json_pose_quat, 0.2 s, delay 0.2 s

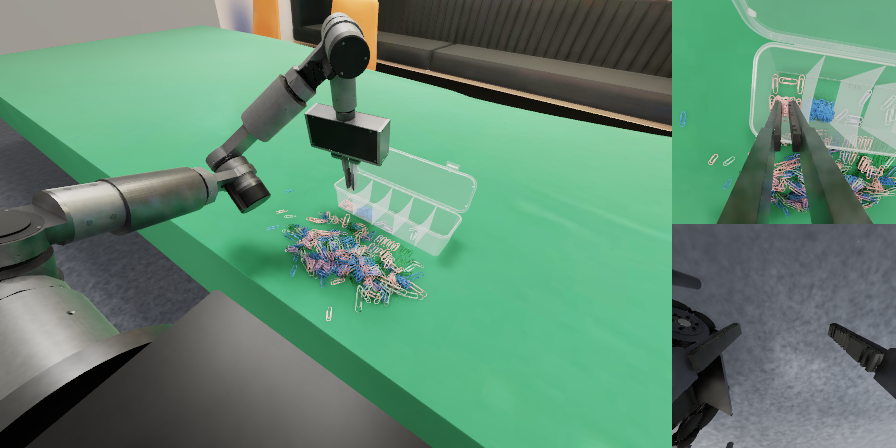R 180 -378 -498, 10 -5 -99, 5 -100 6, 92. L 611 325 66, 19 1 -98, 7 -100 0, 7. Base. Head 35 42. Camera 130 32 447, 61 43 -67, 57 -82 0
{"right": {"position": [0.180, -0.378, -0.498], "rotation": [0.028, 0.998, 0.025, 0.047], "gripper": 0.092}, "left": {"position": [0.611, 0.325, 0.066], "rotation": [0.003, -0.995, -0.034, -0.098], "gripper": 0.007}, "base": [0.000, 0.000, 0.000], "head": [0.610, 0.731]}

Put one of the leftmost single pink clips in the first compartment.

{"right": {"rotation": [0.027, 0.998, 0.026, 0.046]}, "left": {"position": [0.611, 0.322, 0.045], "rotation": [0.002, -0.995, -0.031, -0.098], "gripper": 0.004}}
